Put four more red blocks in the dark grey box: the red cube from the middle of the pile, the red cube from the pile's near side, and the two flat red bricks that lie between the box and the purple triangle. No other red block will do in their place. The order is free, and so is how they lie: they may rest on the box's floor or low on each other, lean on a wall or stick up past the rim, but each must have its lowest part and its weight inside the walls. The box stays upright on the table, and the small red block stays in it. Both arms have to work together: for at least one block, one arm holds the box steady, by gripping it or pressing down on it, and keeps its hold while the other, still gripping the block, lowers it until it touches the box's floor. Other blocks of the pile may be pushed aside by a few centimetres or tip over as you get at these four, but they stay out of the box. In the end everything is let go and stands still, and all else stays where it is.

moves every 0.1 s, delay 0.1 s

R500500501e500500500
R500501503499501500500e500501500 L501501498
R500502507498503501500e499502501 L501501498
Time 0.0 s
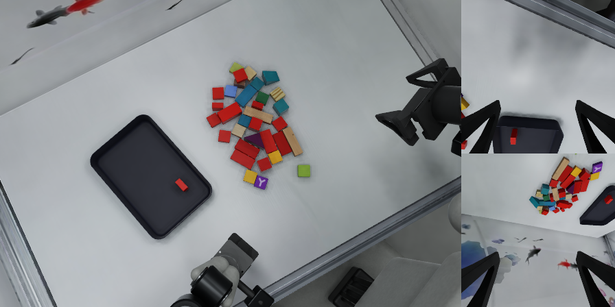C580 R573675306456582536435498424089e665672284 L499732229502600497435499424089e505672147

R499503512497505501500e499503501
R499503516496506502500e499503502
R500504518495507502500e498504502
R500504521494509503500e498505502
R499505523494510503500e497506503
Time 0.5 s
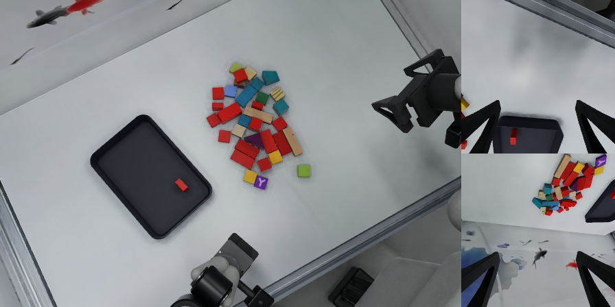C580 R573677312457584534430492429089e664673286 L499732229502600497435499424089e505672147

R499506525493510504500e496506504
R498508526492510504500e496507505
R498509527491511504500e495507505
R496511526491511504500e494508506
R495513526490511504500e493509507
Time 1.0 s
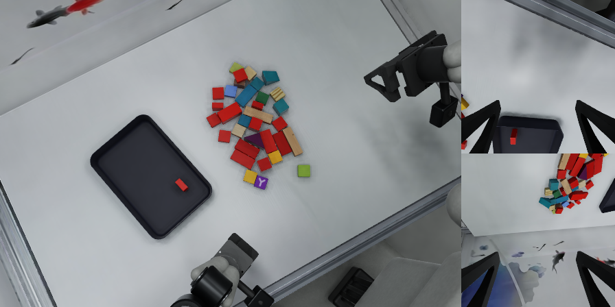C580 R572682324460586530419481445089e662676288 L499732229502600497435499424089e505672147

R493515525490511504500e492509507
R491516524490511504500e491509507
R489518521489511504500e490509508
R487521519488510503500e488509509
R484522516489509503500e486509509
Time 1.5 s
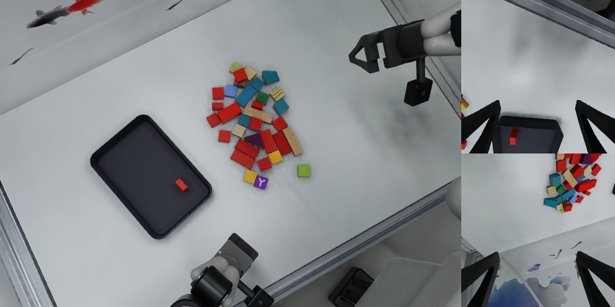C580 R568692335461590521411470466089e658680292 L499732229502600497435499424089e505672147

R481523513489508502500e485509509
R478523508489507502500e484508510
R475524504489506501500e483507510
R472524499490505500500e481507510
R470524495491504499500e480506510
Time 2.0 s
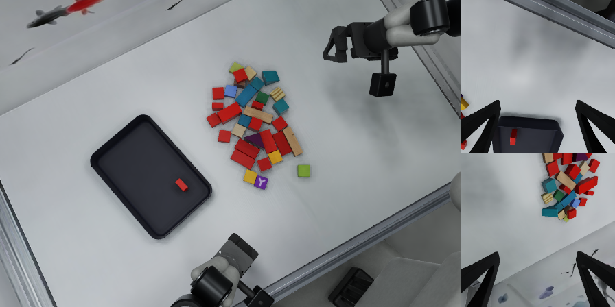C580 R557708339464593505407465485089e649684297 L499732229502600497435499424089e505672147

R468523490492502499500e479505510
R467522486492501498500e478503510
R466522482493500497500e477502509
R466520478495499497500e477501509
R467518475496498496500e477500508
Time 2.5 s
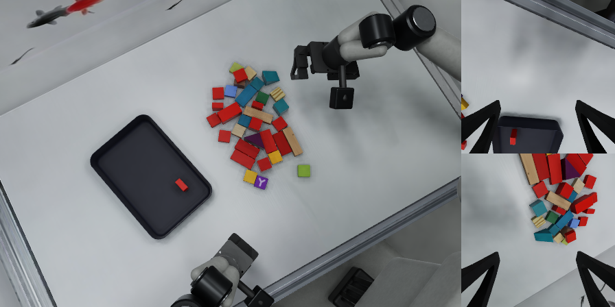C580 R542722330471595493405471490089e639686301 L499732229502600497435499424089e505672147

R468518472497497496500e477498507
R471517470498497495500e477497507
R473515468499496495500e478496506
R476514468501495495500e478495505
R479513469502495496500e479494505
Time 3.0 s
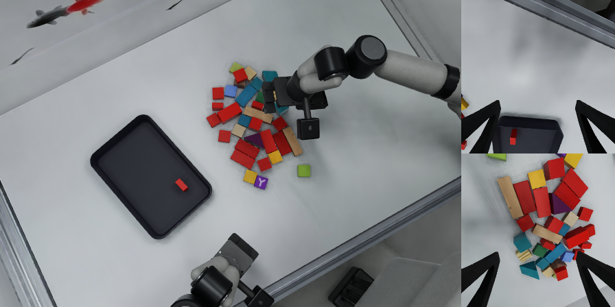C580 R530732314483598487403481485089e628685304 L499732229502600497435499424089e505672147

R482512469503495496500e481493504
R485511471503494496500e481493503
R488510472504494496500e482493503
R490510475504495496500e483493502
R493510477504495497500e485493502
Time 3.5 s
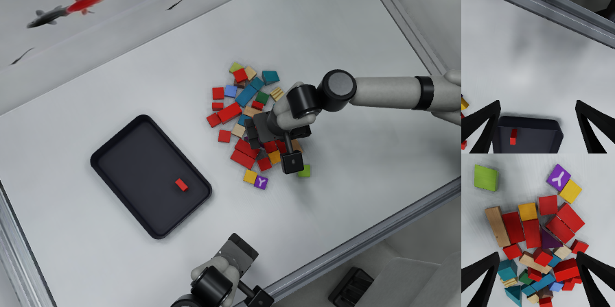C580 R525738300493599491404491475089e620682306 L499732229502600497435499424089e505672147

R495509481505495497500e487493501
R496508483505495498500e488493501
R497506485504496498500e489494501
R498505488504497499500e492495500
R498505492503498499500e493496500
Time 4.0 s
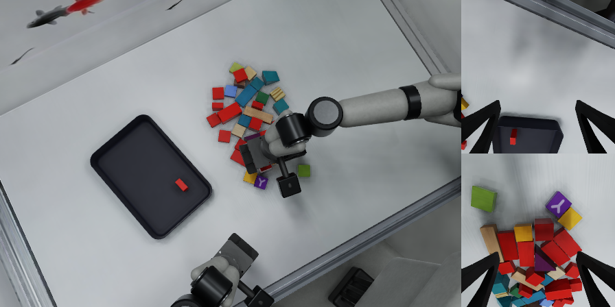C580 R524742291500600497406499467089e615679306 L499732229502600497435499424089e505672147

R499504493502498499500e495497500
R498502496e497498500
R498501498e498499500
R499502499
R499502499
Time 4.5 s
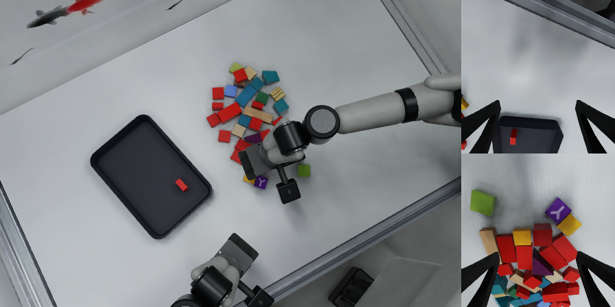C580 R524743289501600500406501465089e613678307 L499732229502600497435499424089e505672147

R499502498
R499502498
hold
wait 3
R498510499500500500495
R496518499500500500495
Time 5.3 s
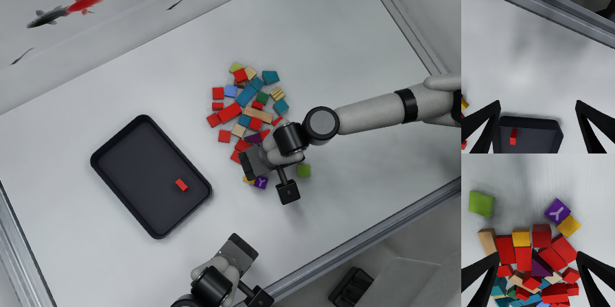C580 R523744289500600501406501465087e612678306 L499732229502600497435499424089e505672147

R496520497500499500492
R498515495499499500492e493496500
R500512495499499500492e494492501
R500507501500500500492
R497504503500501501492
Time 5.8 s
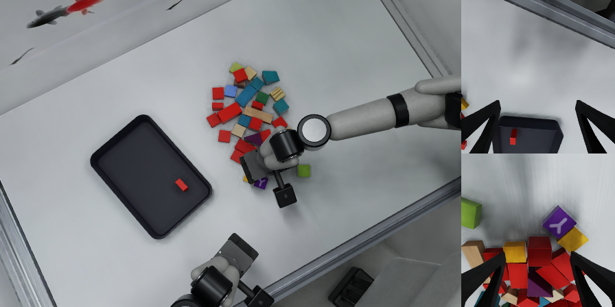C580 R523753288501600500407501464072e610679306 L499732229502600497435499424089e505672147

R499506500500500500492
R499506500500500500492
R500507499499500500492
R501506498499500500492e497496501
R501505499500499500492e496494501
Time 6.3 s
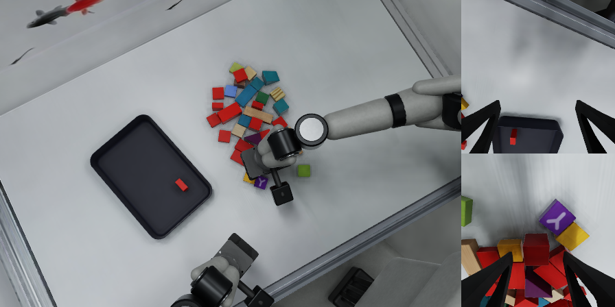C580 R522755288500600500406500465056e609679305 L499732229502600497435499424089e505672147

R500504500500499500492
R498500501500500500492
R499500500500500500492
R500499499500500500492
R500499500499500500492
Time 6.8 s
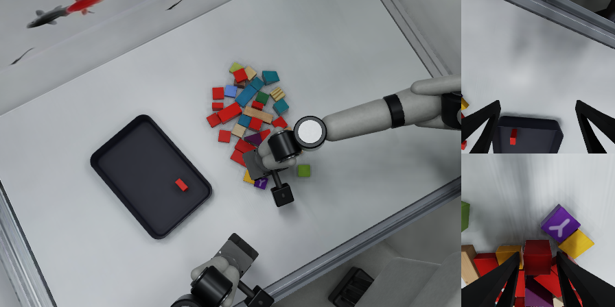C580 R523757288501600501407501465041e608678305 L499732229502600497435499424089e505672147

R500499500499500500492
R500499500500500500492
R500499500500500500492
R500499500500500500492
R500500500500500500492
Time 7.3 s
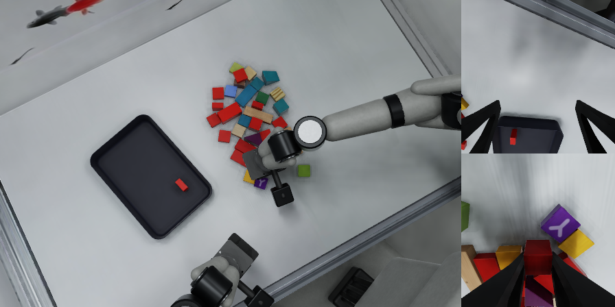C580 R523757288501600501407501465029e608678305 L499732229502600497435499424089e505672147

R500500500500500500495
R500493501500500500495
R500487501500500500506
R499474500
R500465502
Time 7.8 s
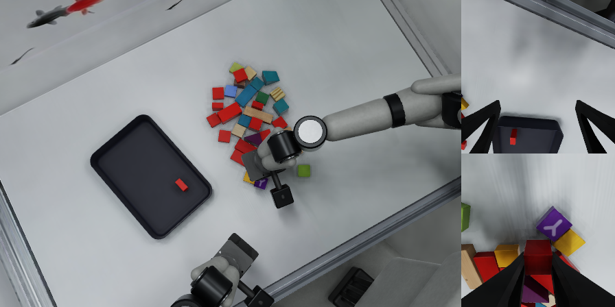C580 R522753287500600499407499464028e608677306 L499732229502600497435499424089e505672147

R495467502501498500500
R491475499501495500500e490480504
R481485492501493499500e477487500
R471491488501492500500
R477494486500494500500
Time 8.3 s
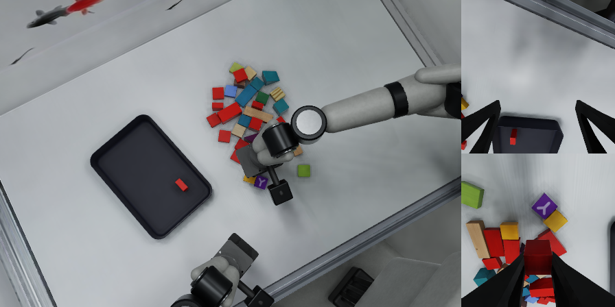C580 R517741287500600501409500459028e604669307 L499732229502600497435499424089e505672147

R478498487500495500500
R471499489500494500500e468496491
R476500492500496499500e471492492
R471496484500494501500
R468498481500493501500
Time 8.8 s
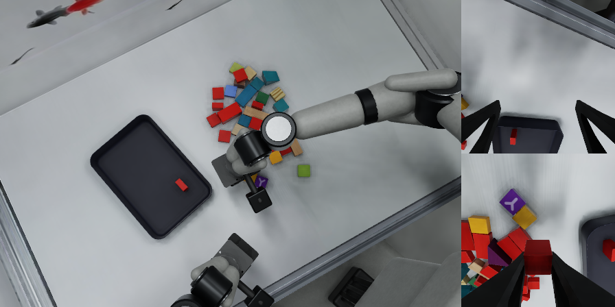C580 R505741282501600501412501452028e591669304 L499732229502600497435499424089e505672147

R474501485500495500500
R473498485500495500500e471494485
R470500486500494500500e466492481
R474499489500495500500
R471499482499493501500
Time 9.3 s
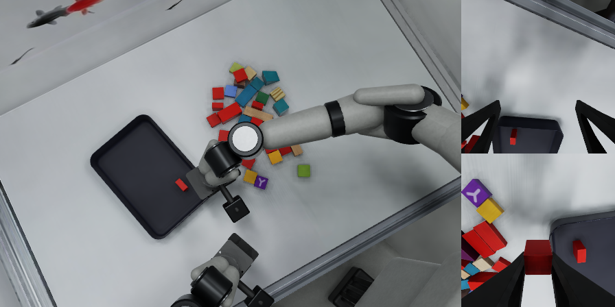C580 R492741276502600500416502445028e577669296 L499732229502600497435499424089e505672147

R467503485500493501500
R477503488500495501500
R486508486499494501500
R490517490499493501500e482499482
R495524497500497500500e486502484
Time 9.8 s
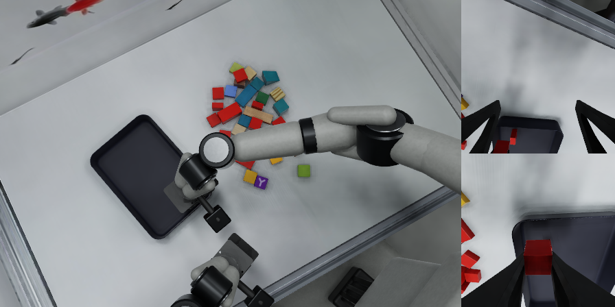C580 R480744271500600500423499436028e565669287 L499732229502600497435499424089e505672147

R498520496
R499516496
R500514494
R500511497
R500509498
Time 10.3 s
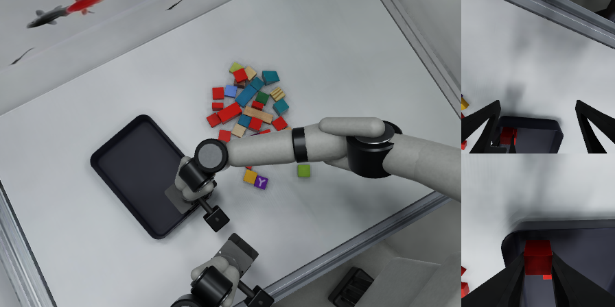C580 R480751271500600501424501435028e562670283 L499732229502600497435499424089e505672147

R500508498
R500507497
R499507498
R499507498
R500506497
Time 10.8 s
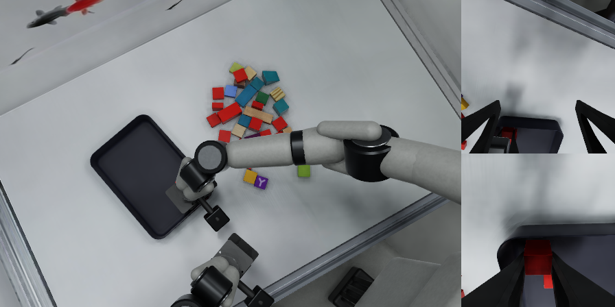C580 R480755271500600501424501436028e561671281 L499732229502600497435499424089e505672147

R500503497
R500501497
R500501498
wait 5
R500500499500499500514
R500499499500499500514
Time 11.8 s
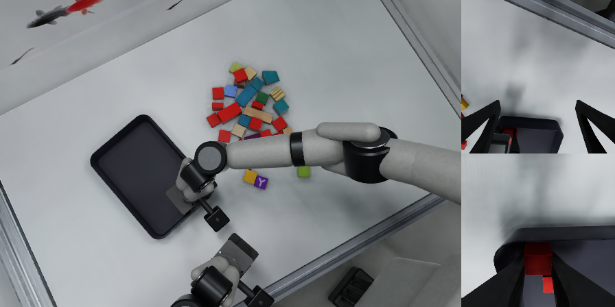C580 R480756271500600500424500435032e561672281 L499732229502600497435499424089e505672147

R500494500500500499510
R500489501
R501486502
R499482503
R505481508501508500500
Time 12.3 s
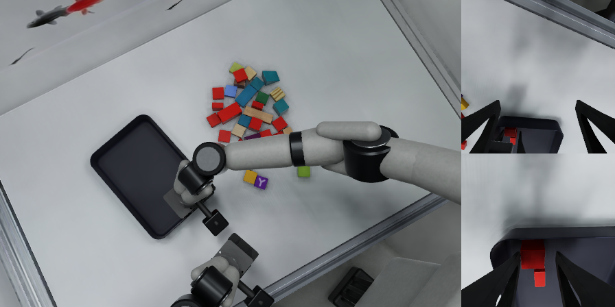C580 R479751268499600498425498434041e562671283 L499732229502600497435499424089e505672147

R510479512500517499500
R514485517499520498530
R516493520499520498530
R519498518499519498518
R519498515498519498500
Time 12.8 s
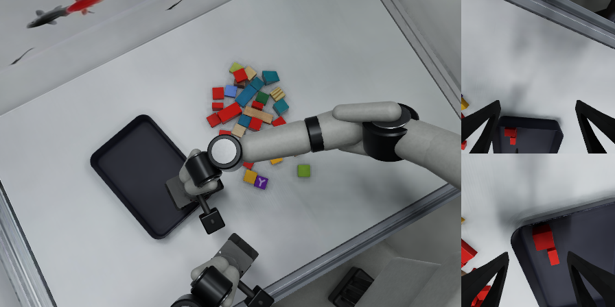C580 R482744272498600495409496458069e570670291 L499732229502600497435499424089e505672147

R520499516498520498500
R523502518498520497500
R525504518497519497500
R525504518497519498500
R524503517497520498500e521495513
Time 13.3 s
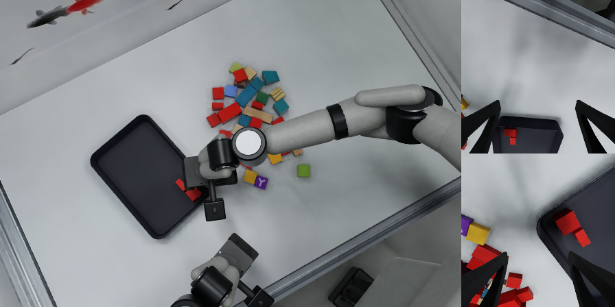C580 R490742279497600491401496490070e580670298 L499732229502600497435499424089e505672147

R523503516497520498500e520495511
R522502517498519498500
R519498517498519500500
R519500516498517500500
R518503515498514499500
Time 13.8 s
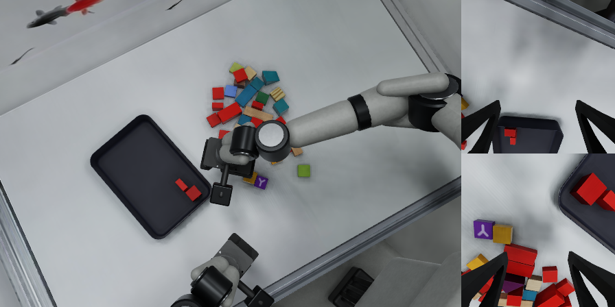C580 R500743285495599487403498523070e590669303 L499732229502600497435499424089e505672147

R515504513498511499500
R511502510498509500500
R508501507499506500500
R505502505499506500500
R504503504499507500500
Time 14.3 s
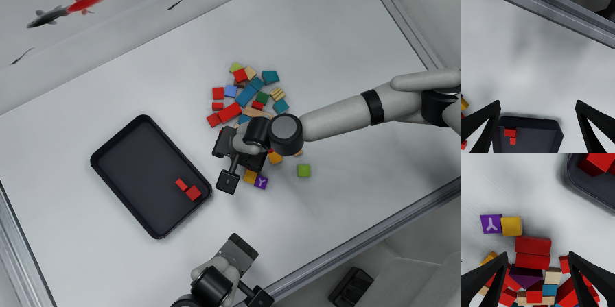C580 R506745290494599486408500538070e595670305 L499732229502600497435499424089e505672147

R503505503499507500500
R504505503499507500500
R503504503499507500500
R504504503499506500500
R503503503499505500500
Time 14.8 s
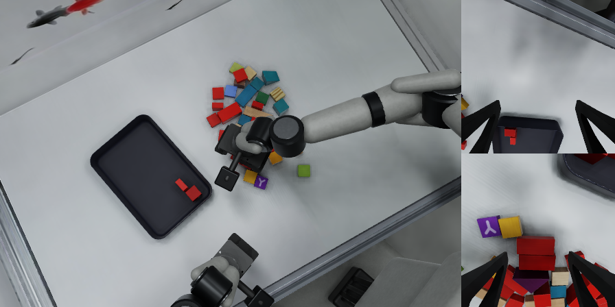C580 R507748291492599485412500547070e596672305 L499732229502600497435499424089e505672147

R502501502499503500500
R501499502
R500498502
R500498502
R500498502
hold
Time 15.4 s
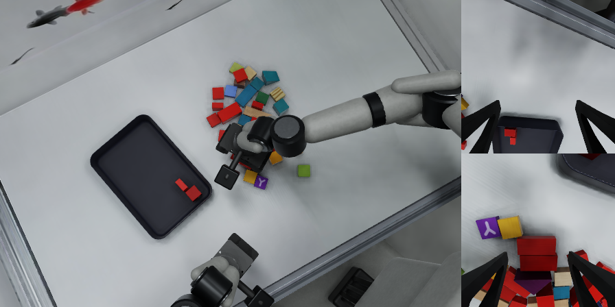C580 R507748291492598485413500549070e597673305 L499732229502600497435499424089e505672147

hold
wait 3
R502504500
R504509500
R504515500
R503518499
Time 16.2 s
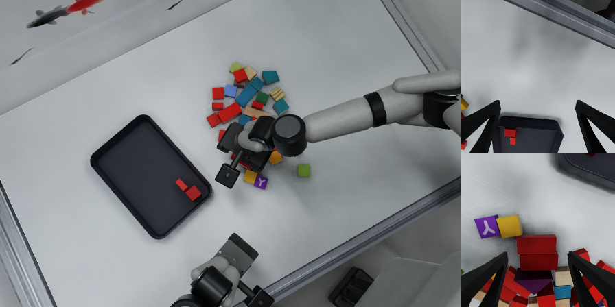C580 R508750292491598484414500550070e597674305 L499732229502600497435499424089e505672147

R501518499
R501515499
R499511497
R499509497
R499509498
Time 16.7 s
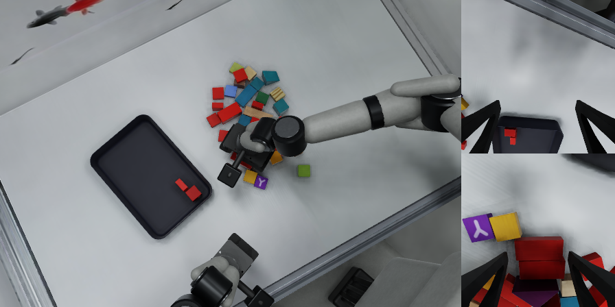C580 R509756293492598485414501551070e598676304 L499732229502600497435499424089e505672147

R500509498
R500507498
R500506498
R500507499
R499506498500499500495
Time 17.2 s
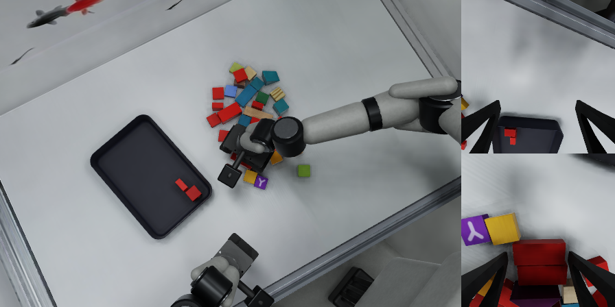C580 R509758293492598485414501551070e597677303 L499732229502600497435499424089e505672147

R499505497500499500495
R499503498500499500492
R500503498500499500492
R500503499500499500492
R500502498500499500492
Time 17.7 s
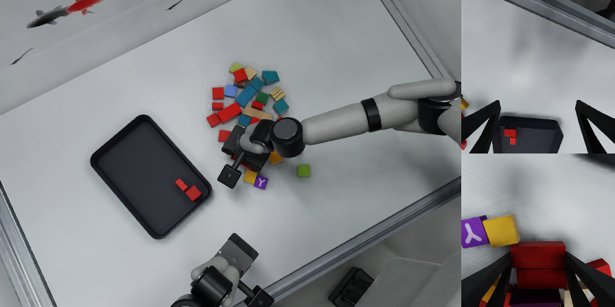C580 R509759293492598484414501551059e597678303 L499732229502600497435499424089e505672147

R500502499500500500495
R500502500500500500495
R501502500500500499506
R501502500
R502502500
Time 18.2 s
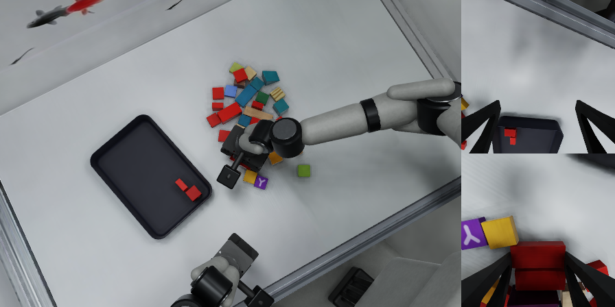C580 R508758292491598485414500551058e597678303 L499732229502600497435499424089e505672147

R503502500
R503502500
R503501500
R502501500
hold
R501495499
R501489500
R500473499
R498460499
R491458500499502504500
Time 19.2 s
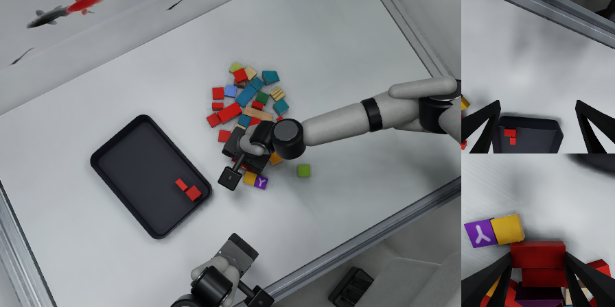C580 R510755291493598484414502550058e597677304 L499732229502600497435499424089e505672147

R487466497496505506500
R478477490494507506500
R470485484494507506500
R476491485496503505500
R474492481496502505500
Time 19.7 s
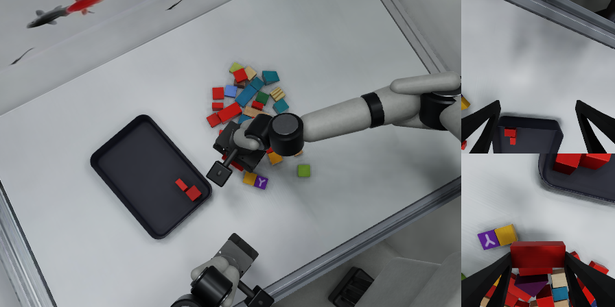C580 R502744288485597479418500557058e596675304 L499732229502600497435499424089e505672147

R469494483496504505500
R470495486496505504500
R467493480495504505500
R464493481495505506500
R468494484496505505500
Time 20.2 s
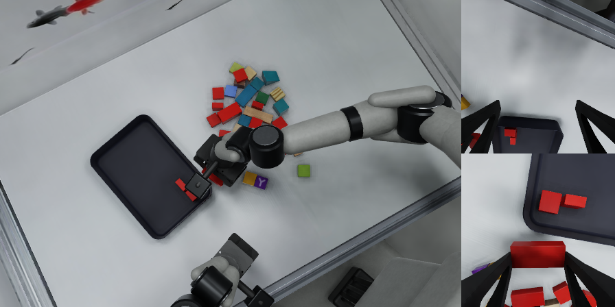C580 R488744280478594473422500563058e586680298 L499732229502600497435499424089e505672147

R469494481496504505500
R465492482496505506500
R468492484496505505500
R468493481496504505500
R465493482495505505500
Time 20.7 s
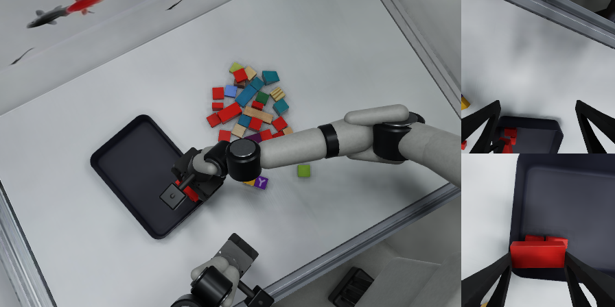C580 R476744272471591469426500568058e577684291 L499732229502600497435499424089e505672147

R468492483496504505500
R468494481495504506500
R465497480494505507500
R476498487496504505500
R484503490496504505500
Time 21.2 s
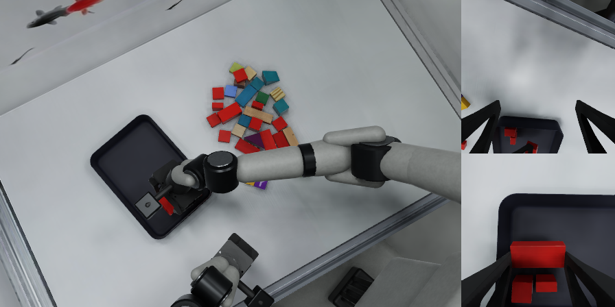C580 R462746263463586464432502574058e568687281 L499732229502600497435499424089e505672147

R485508494495505506500
R491516497496504504500
R496516498498502502500
R495509501
R494504502
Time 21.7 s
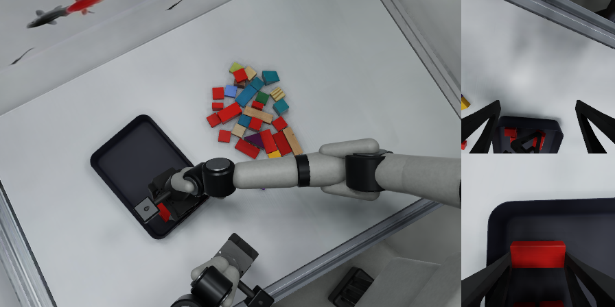C580 R460754262458583463436502576058e566691277 L499732229502600497435499424089e505672147

R494502501
R495501502
R495500502
R495500502
R495500502
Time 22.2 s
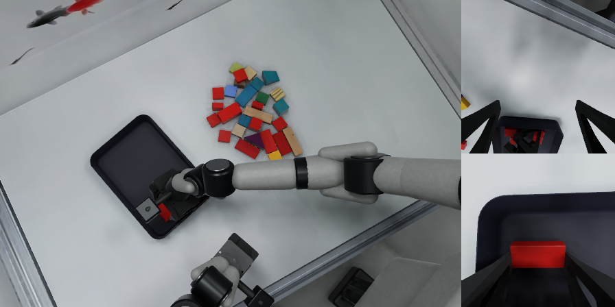C580 R459757261458582462435502576058e566691275 L499732229502600497435499424089e505672147

R496502502
R498502503
R499502503
R498499502
R499499503
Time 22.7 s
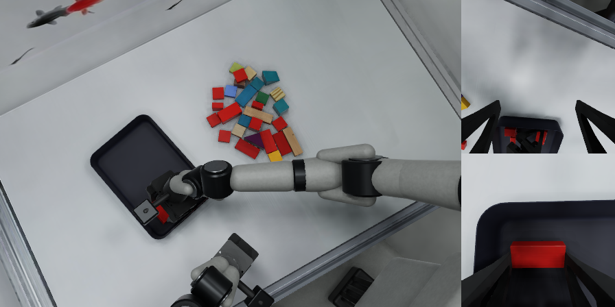C580 R458757260457582462435501576058e565691274 L499732229502600497435499424089e505672147

R499499503
R499500503
R499499503
R499499502
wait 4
R500499501500500500514
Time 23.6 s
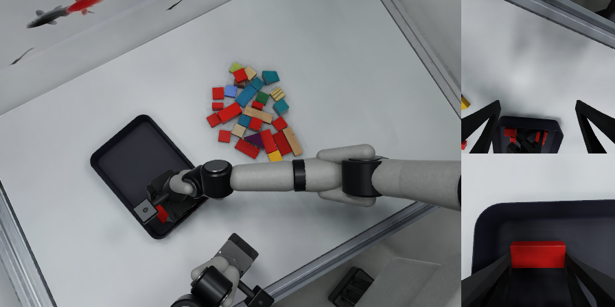C580 R458757261456581462436501577058e565691274 L499732229502600497435499424089e505672147

R500498500500500500513
R499493500500500500509
R499488499
R499479498
R499474498
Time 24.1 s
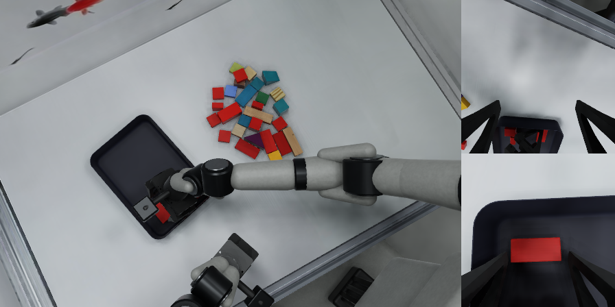C580 R458755262456582463437501578070e565691275 L499732229502600497435499424089e505672147

R503472500503496497500
R508473501506493494500
R516479508508492493500
R523485514509493493500
R531495521508495493500
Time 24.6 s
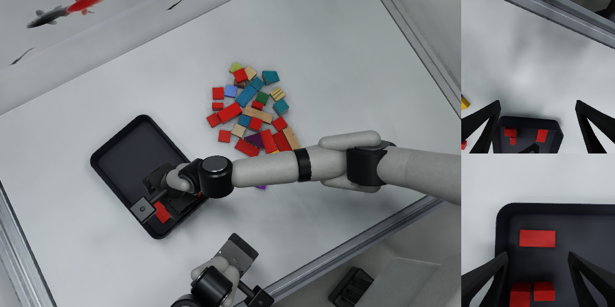C580 R462744264464587467432499573070e567686281 L499732229502600497435499424089e505672147

R534500523506495494500
R534501523505495494500
R522501513503497496500
R521499512504497496500
R527499513504496495500
